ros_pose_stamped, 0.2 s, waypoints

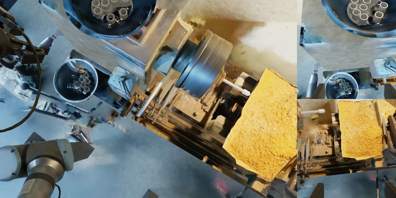R 368 -364 1272, 46 1 -89, -1 -100 -1, 88. L 378 362 1293, 51 1 -86, -1 -100 -1, 87. Camera 344 -38 1876, 14 10 -98, 59 -81 0
right_pose: {position: {x: 0.3682, y: -0.3641, z: 1.2722}, orientation: {x: -0.972, y: 0.005, z: -0.236, w: 0.006}}
right_gripper: {position: 0.0876}
left_pose: {position: {x: 0.3779, y: 0.3621, z: 1.2931}, orientation: {x: -0.965, y: 0.005, z: -0.264, w: 0.004}}
left_gripper: {position: 0.0870}

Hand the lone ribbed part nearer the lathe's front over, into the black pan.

right_pose: {position: {x: 0.3715, y: -0.3541, z: 1.2716}, orientation: {x: -0.972, y: 0.005, z: -0.236, w: 0.006}}
left_pose: {position: {x: 0.3778, y: 0.3613, z: 1.2931}, orientation: {x: -0.964, y: 0.015, z: -0.267, w: -0.001}}
left_gripper: {position: 0.0826}
